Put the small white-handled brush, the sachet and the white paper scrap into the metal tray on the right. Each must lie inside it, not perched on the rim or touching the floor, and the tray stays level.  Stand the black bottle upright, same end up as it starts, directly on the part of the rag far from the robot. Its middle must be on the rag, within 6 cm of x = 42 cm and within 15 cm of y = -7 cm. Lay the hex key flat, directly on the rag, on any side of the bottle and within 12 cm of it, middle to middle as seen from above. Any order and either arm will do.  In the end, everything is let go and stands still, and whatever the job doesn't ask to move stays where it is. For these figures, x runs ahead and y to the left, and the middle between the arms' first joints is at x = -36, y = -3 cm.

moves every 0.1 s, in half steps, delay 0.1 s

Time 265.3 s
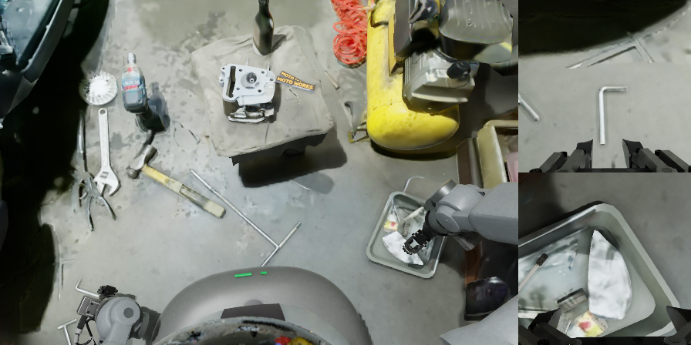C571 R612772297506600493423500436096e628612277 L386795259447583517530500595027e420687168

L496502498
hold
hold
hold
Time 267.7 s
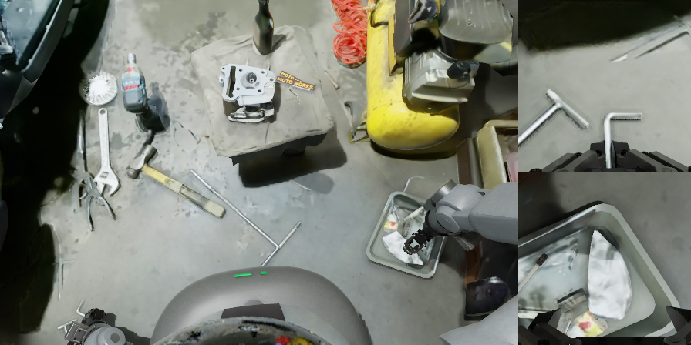C571 R612772297506600493423500436096e628612277 L374810246447582521537500593006e417683166

L525444488
L529418488
L522444498e509468467
L510480505e511492487
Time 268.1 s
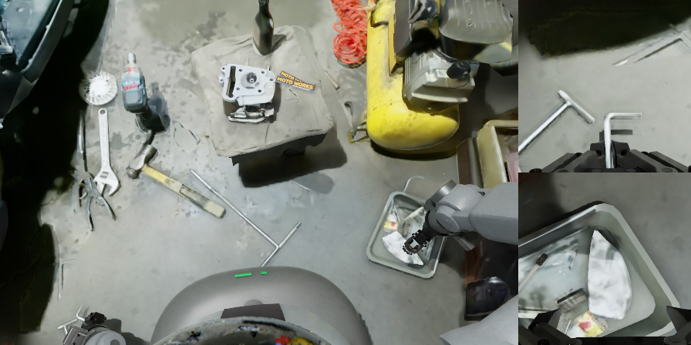C571 R612772297506600493423500436096e628612277 L378800244448583520537501593006e417678160

hold
hold
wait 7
L508484523500508498495
L517468543500516496495
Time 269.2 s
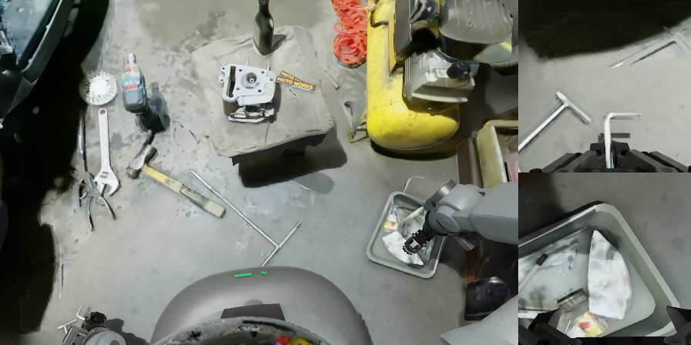C571 R612772297506600493423500436096e628612277 L379798245448583521538501592006e417677159

L519460560500518494495
L524460558498518494495
L521458560498518494495
L523458562498518494495
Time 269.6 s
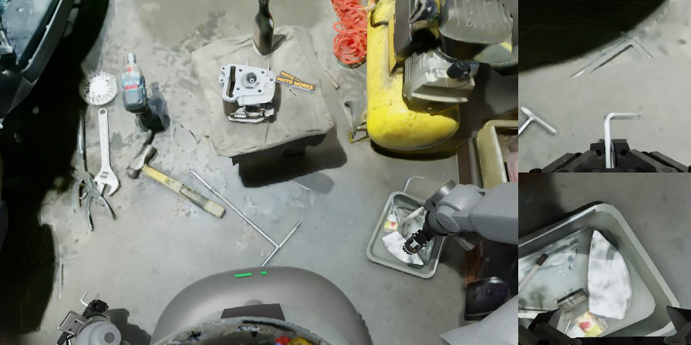C571 R612772297506600493423500436096e628612277 L383791255455586526550500587006e412675161

L519458564498518496495
L521458564500518496495
L521460564500518496495
L523460562498520496495
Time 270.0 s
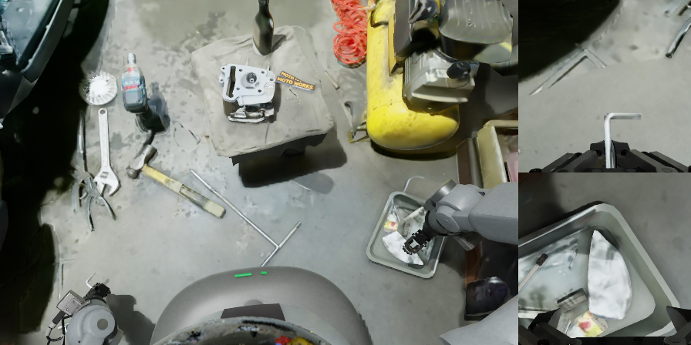C571 R612772297506600493423500436096e628612277 L388783266462588530561500579006e405674165

L523460564498520496495
L523460564498518496495e484512527
L523462564500518496495e484514529
L523462564500518496495
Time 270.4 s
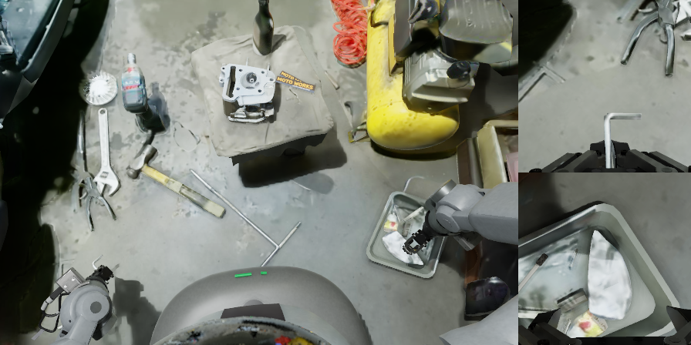C571 R612772297506600493423500436096e628612277 L393776278469589532572499570006e400675171

L523464562498518498495
L525464564500518498495
L529468562500518496495e449492556
L529470560500518498495e441484564
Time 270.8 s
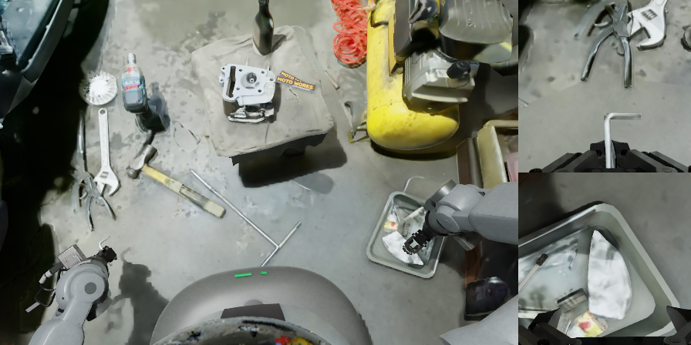C571 R612772297506600493423500436096e628612277 L398769290476591535580498560006e395677179

L527470562500520500495
L533474559500520498495
L529474560502518498495e459488567
L529478560500518500495e452480572
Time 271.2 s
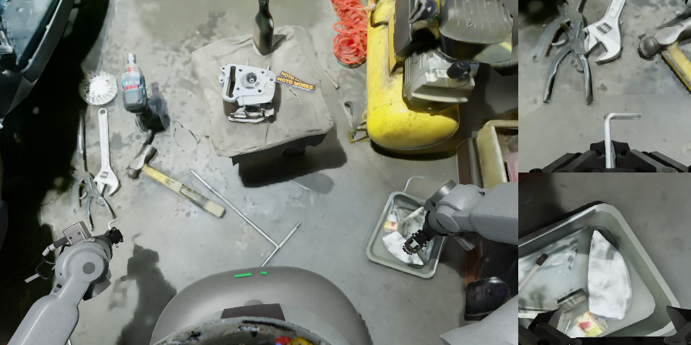C571 R612772297506600493423500436096e628612277 L405763302483591538587496548006e386676191

L527480562502520502495
L533484561502518500495
L533488559504518500495e479494563
L533488561504518500495e475486566
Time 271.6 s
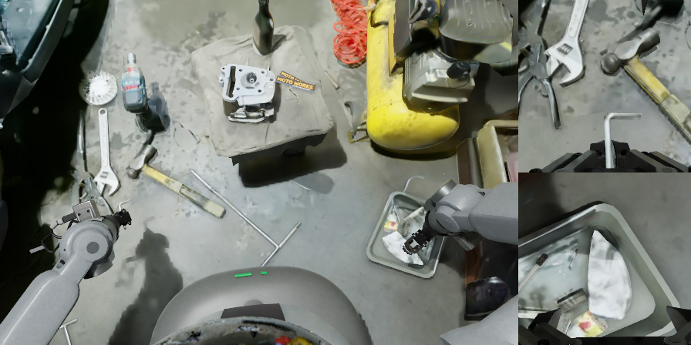C571 R612772297506600493423500436096e628612277 L410759313487590541593496537006e381675202

L531490559504518500495
L535490559506518500495
L535492559506518500495e492496554
L535492559506518498495e485486559
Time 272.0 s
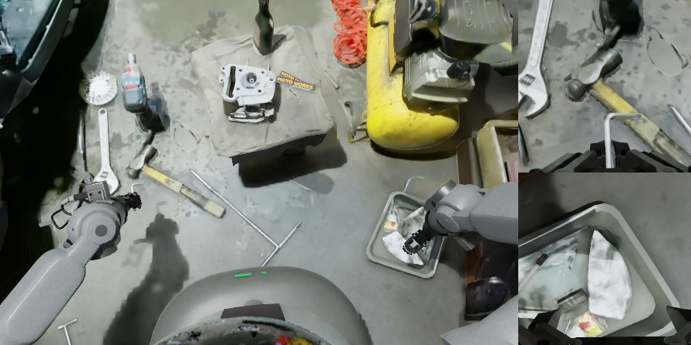C571 R612772297506600493423500436096e628612277 L419756327494588547597495523006e379676214

L529488562508518501495
L531490559508520501495
L533488559510520501495e494490548
L529488560510518501495e490480551
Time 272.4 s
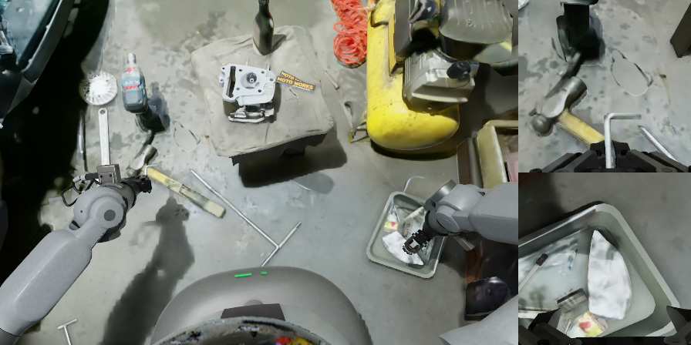C571 R612772297506600493423500436096e628612277 L426754338501586551599493510006e378675223

L525484560510520501495
L525480560510522501495
L522476558510522499495
L521470560510522499495e486466545
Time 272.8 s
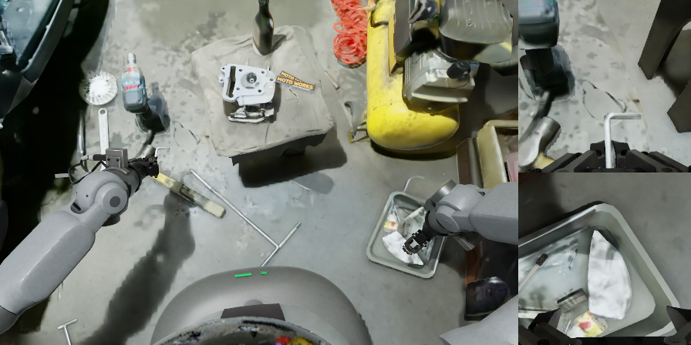C571 R612772297506600493423500436096e628612277 L434749352511581558599493491006e377672233

L515462563512524499495e482456551
L513452567514526499495
L512444573512530499495
L516434577512534497495
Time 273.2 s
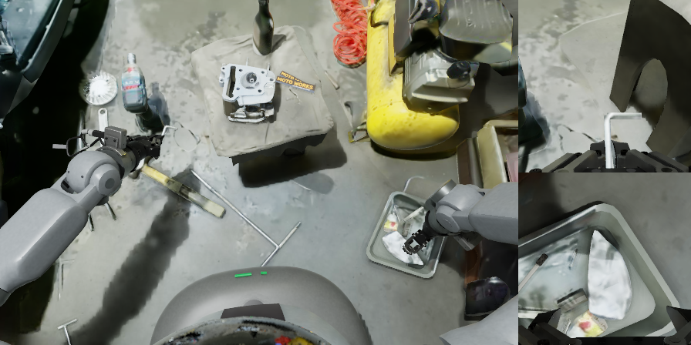C571 R612772297506600493423500436096e628612277 L439741364525575561595492471006e375666242

L515424585512532497495e499456566
L515426583510532497495e504452573
L522428582510530499495
L522438580506524498495
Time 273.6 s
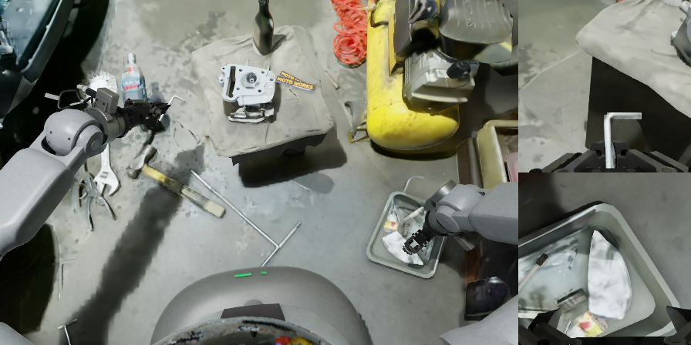C571 R612772297506600493423500436096e628612277 L445727378541570559586493449006e376660253

L529450566504520500495
L523460560502514502495e525466566
L530472553500512502495e527464564
L534474553500512502495
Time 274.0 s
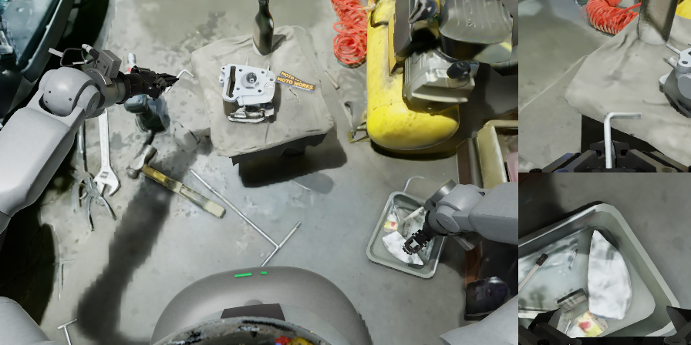C571 R612772297506600493423500436096e628612277 L453715392551568553575494435006e382655268

L540480549500510504495
L542482551500508504495
L546488548498508506495
L544492548495506508495e553464564
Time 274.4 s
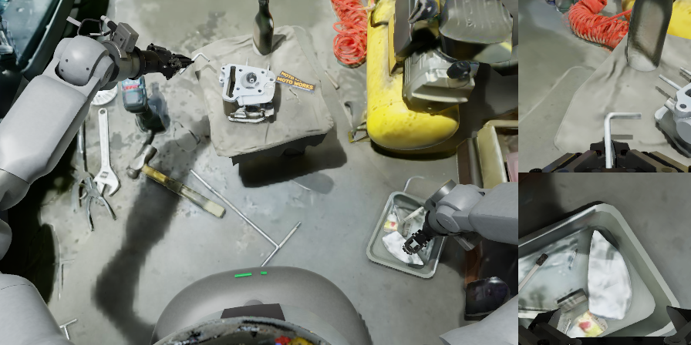C571 R612772297506600493423500436096e628612277 L463711402554569548570495428006e391651281

L546496548495504508495e559460563
L544500548497504510495
L545510544495502512495
L545516544493502513495
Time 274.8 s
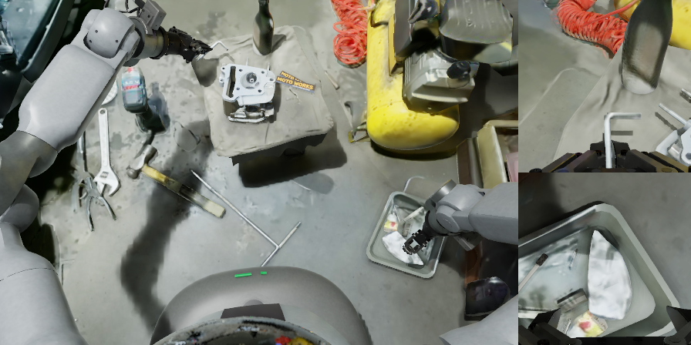C571 R612772297506600493423500436096e628612277 L474711410552574543567497426006e403645293

L524510528495500508495
L510520523495498510495
L504532520493498513495e556476528
L523528518495502514495e568474531
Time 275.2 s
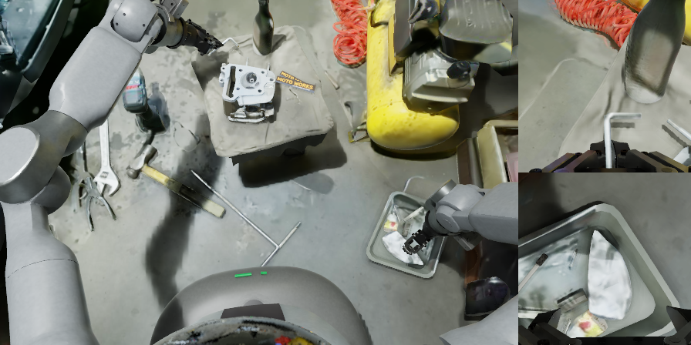C571 R612772297506600493423500436096e628612277 L481716415547579539566498425006e416643300

L501512516499500510495
L487516509
L490518505
L496522502
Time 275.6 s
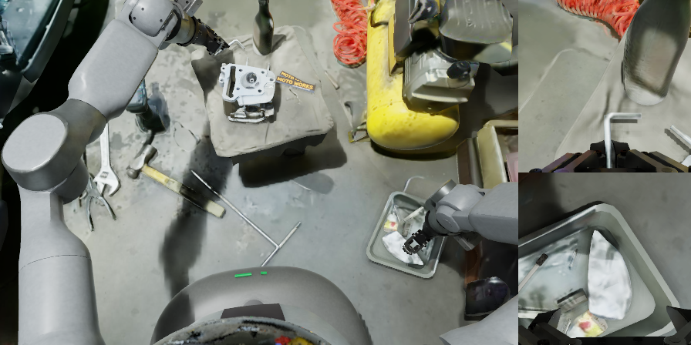C571 R612772297506600493423500436096e628612277 L483719417543582538566500425006e423640304

L498520502
L496516504e512494505
L496516502e512492505
L492514505500500504495
